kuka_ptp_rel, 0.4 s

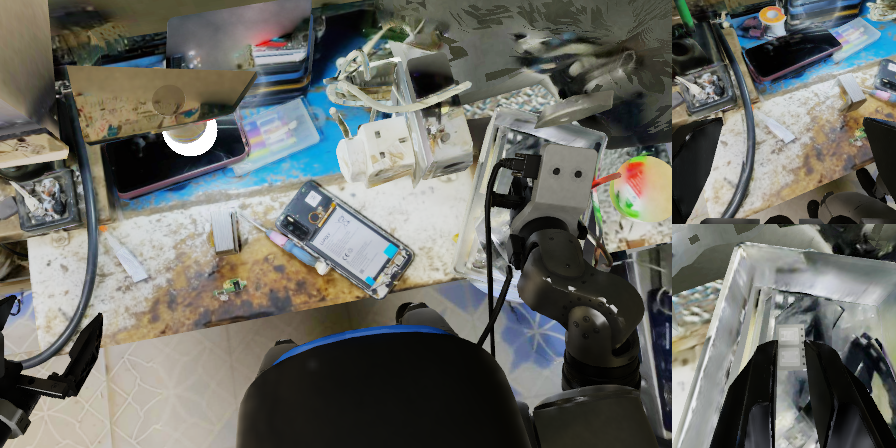R joints 2 -17 -17 -48 64 68 -51, 235 -226 84, 73 -23 -64, -30 -95 0, 14. L joints 16 39 74 -50 -13 76 -81, 163 273 181, 76 -32 -56, -36 -93 4, 82. Camera 107 17 707, 18 -3 -98, -17 -98 0

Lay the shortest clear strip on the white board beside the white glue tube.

R: PTP_REL {A1 1.64, A2 -1.94, A3 -0.32, A4 -0.61, A5 -0.34, A6 -0.91, A7 3.47}
R: GRIP(0.0)
